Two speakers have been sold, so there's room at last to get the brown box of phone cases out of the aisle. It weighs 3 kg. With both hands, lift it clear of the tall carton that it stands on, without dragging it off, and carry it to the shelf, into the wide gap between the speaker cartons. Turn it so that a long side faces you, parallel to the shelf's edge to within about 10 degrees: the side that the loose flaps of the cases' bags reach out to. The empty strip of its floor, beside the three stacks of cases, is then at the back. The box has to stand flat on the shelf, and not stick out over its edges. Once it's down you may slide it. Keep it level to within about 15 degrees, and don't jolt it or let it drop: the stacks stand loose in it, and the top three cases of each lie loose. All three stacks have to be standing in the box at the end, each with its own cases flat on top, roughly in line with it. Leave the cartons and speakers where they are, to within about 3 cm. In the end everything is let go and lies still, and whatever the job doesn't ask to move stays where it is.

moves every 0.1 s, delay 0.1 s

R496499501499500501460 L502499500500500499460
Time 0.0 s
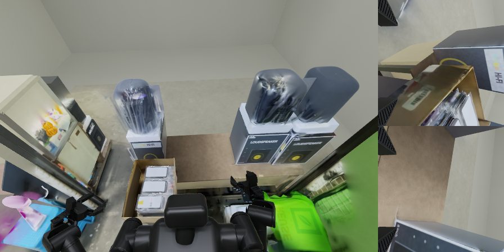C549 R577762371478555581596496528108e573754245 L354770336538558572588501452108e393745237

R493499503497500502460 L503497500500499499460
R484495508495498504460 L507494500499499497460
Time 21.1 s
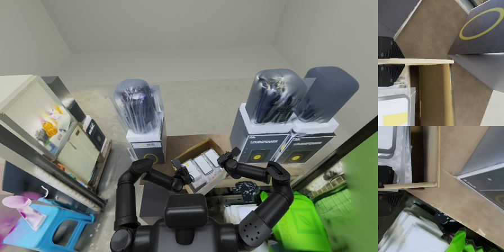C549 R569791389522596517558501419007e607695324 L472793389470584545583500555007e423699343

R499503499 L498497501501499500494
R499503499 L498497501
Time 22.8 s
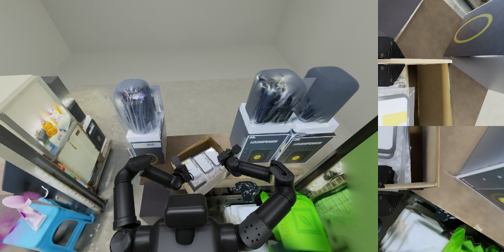C549 R568782388522596514557499418007e608692323 L471784389470585544584502554006e421689343

R495488511502508500494 L497490536502507499495
R494490513502509500494 L496491541502508499495
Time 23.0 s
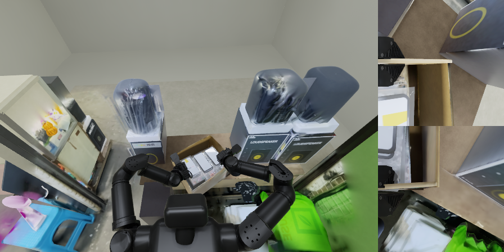C549 R567781388523596513553499415007e607692324 L470783394473585545587502550006e419688342

R491492514502509500494 L495493544502508499494
R490494513502510500494 L495494546502508499494
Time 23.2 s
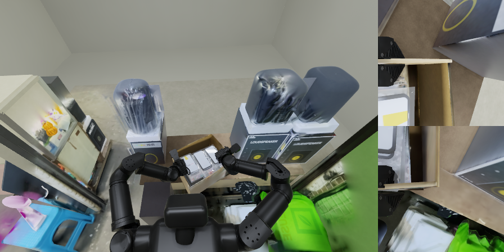C549 R566780389524596512548499412007e604692327 L469782401476585546590502544006e416686342

R488496513502510500494 L494494546503509499494
R486496513502510500493 L493494547503509499494
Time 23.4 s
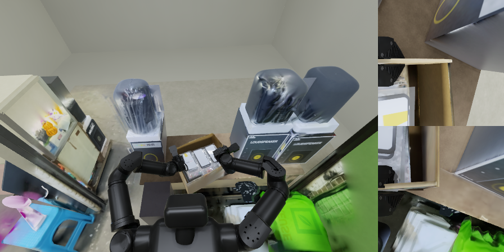C549 R563780391525596510542499409007e601693330 L468783409479586548593501538006e415685341

R485496513502510501493 L494493547503509499494
R485496514502511501493 L495492548503509499494
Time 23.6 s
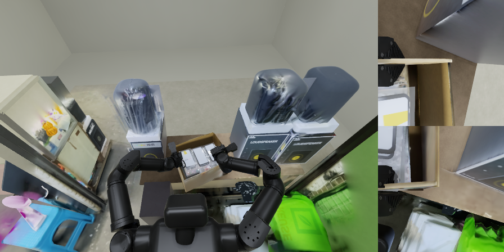C549 R561781392526596509537498407007e598693332 L466784415482586548594501533006e414685341

R484496513502511500493 L496492549503509499494
R483496513502511500493 L496492548503509499494e508508502
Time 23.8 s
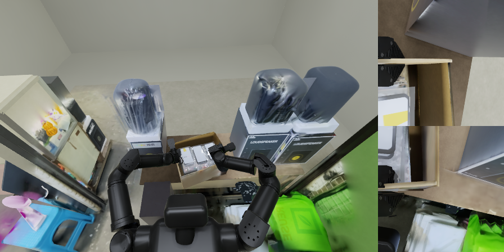C549 R557781394526596507528499404007e592695336 L464784425487586550597501525007e415685341

R483497512502510500493 L497493545503509499494e510511503
R483497511501510500493 L498494543502509499494
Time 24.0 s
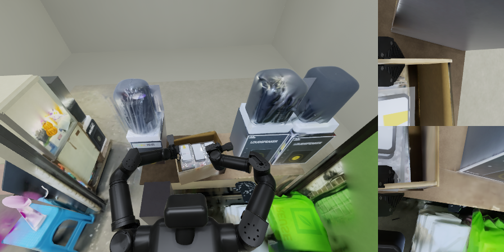C549 R553781395527596505521499402007e587696339 L463784433490585551598501517006e417687342

R485498510501509500493 L499495538502508499494
R486500509502508500493 L498496534503507499494
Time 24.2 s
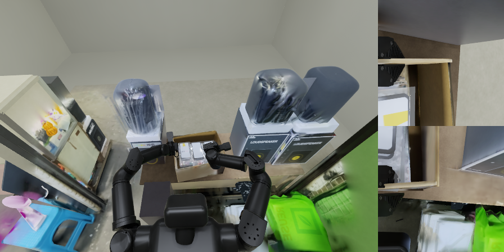C549 R550781396527596503516499401007e583696341 L463785438493586551599501512007e420689343

R490504506502506500493 L500500525502505499494
R494506505501504501493 L500503517502502499494
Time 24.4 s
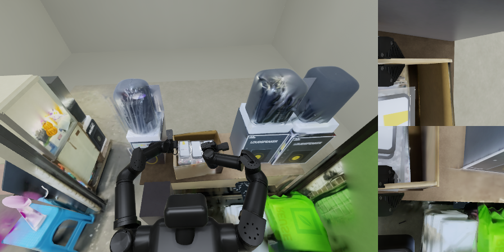C549 R547782397528596502510500401007e578698342 L462785445496585552600501506007e425691344

R498507504 L500504511e505514500
R499506504 L500504508e501513499
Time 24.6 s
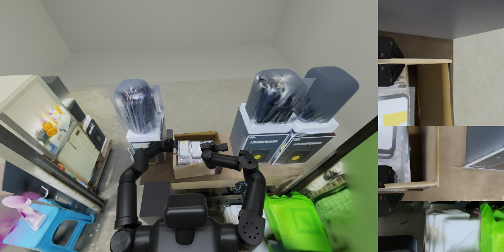C549 R546785397528596502508499400007e577699343 L462787447497585552600501504006e427694344

R500506504 L501505506
R500506504 L500504506
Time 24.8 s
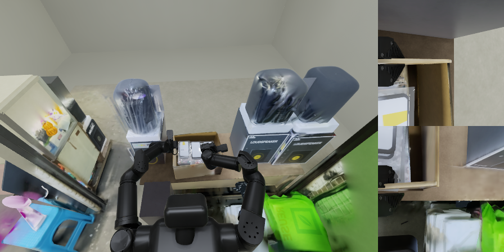C549 R545787397527596501508499400007e576700343 L462790447497585552600501504006e427697344

R501505504 L501503506
R501505503 L501503505
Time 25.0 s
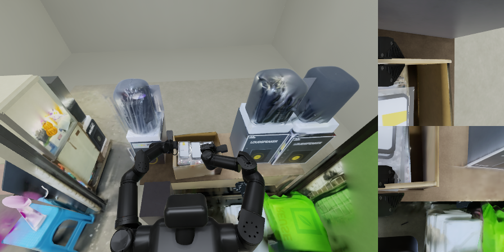C549 R545789398527596502508500400007e576702343 L462791448498585553600500505006e428698344

R500503503 L500502504
R499502503 L499501503
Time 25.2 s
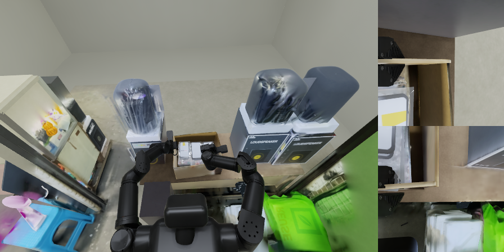C549 R546790398527596502508500400006e576702343 L462792448498585553600500505006e429699344

R499501502 L500501503
Le499506499
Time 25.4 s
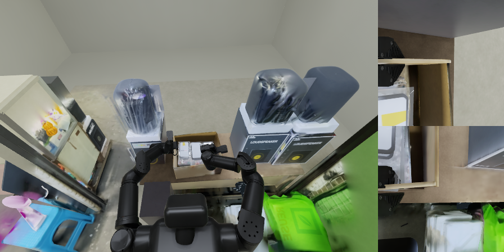C549 R546790398527596502508500400006e575703343 L462792448498585553600500505006e429699344

Le498505499
hold
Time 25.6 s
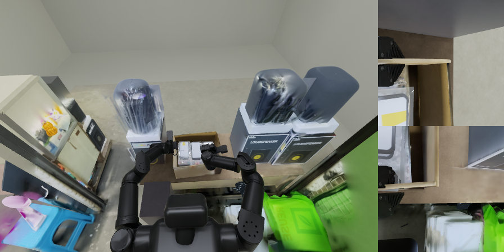C549 R545790399527596503508501400006e575703343 L462792449497584554600500505007e429700343

hold
hold
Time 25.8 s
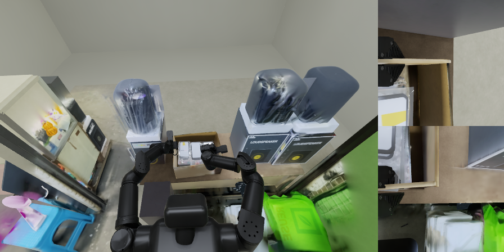C549 R545790399527596503508501400006e575703343 L462792449498584554600500505007e428700343

R500499500500500500518 L499499500500501500518
R500498500500500500518 L499498499500501500518
R500494499500501500515 L499495497500500500515
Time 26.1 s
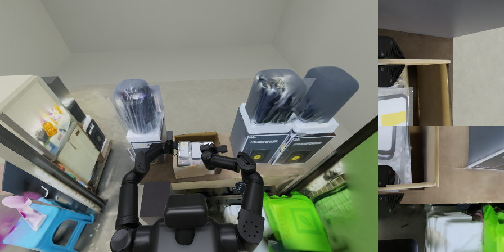C549 R545790399527596503508501400008e575703343 L462792449497584554600500505008e428700343

R501492496499501500506 L501493494499500500507
R502481497 L503483489
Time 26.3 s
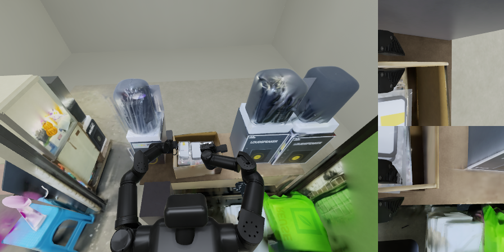C549 R545789399527596504507502400021e575702343 L461790449497584554600501505021e427699343

R503471497 L503474485
R504462496 L503467479e464480495
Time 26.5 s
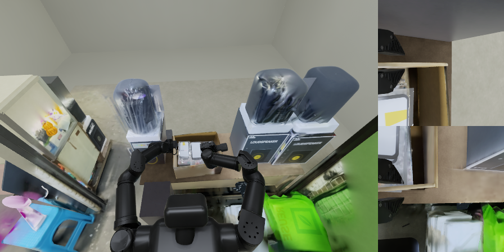C549 R545783399527596503507501400023e576699343 L460786447496584554600501506023e422695343

R506458494 L504464474e462480492
R510462492500494499500 L503467468
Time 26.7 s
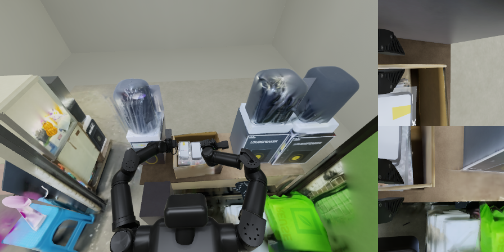C549 R545775398527596503507501400023e579694343 L460778442495584554600502506024e415691341

R513468489500488499500 L502470463
R518477482499484499500 L499477457
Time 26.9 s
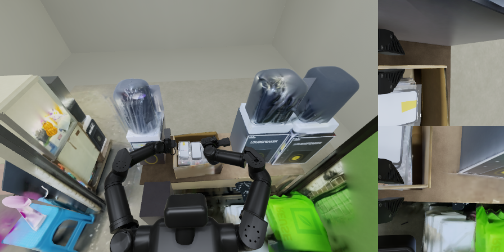C549 R547767397527596506514502401023e583689341 L459771436496584554600501506024e408687339

R521482479499483499500 L498481456
R524490475499484500500 L497487455
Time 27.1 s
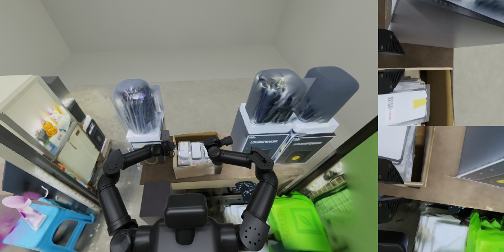C549 R550762394526596509526502403023e590685338 L458766428496584554600501506024e400684335

R525495473499485500500 L496490455
R525500474498488499540e531491471 L496494460499502499540
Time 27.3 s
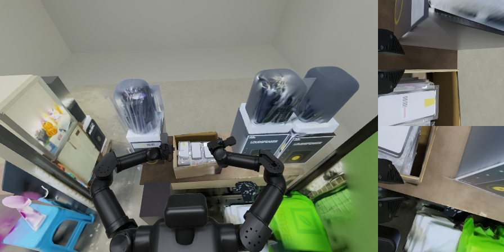C549 R555759390525596513538502407023e598683332 L457763419496584554600501506024e393683331

R522503476498491499540e525492473 L496497465500502499540
R516503482498494500540 L498500475500502499540
